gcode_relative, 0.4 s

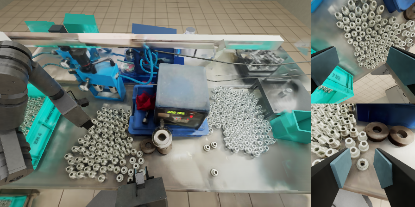R 406 115 60, 42 55 -72, 80 -60 1, 36. L 388 400 192, 0 -3 -100, -1 -100 3, 82. Camera 416 55 642, 40 35 -85, 67 -74 1

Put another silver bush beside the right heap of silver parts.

T1 G91 G1 X6.9 Y5.6 Z-16.4 A0.0 B0.2 C0.2 S36.9
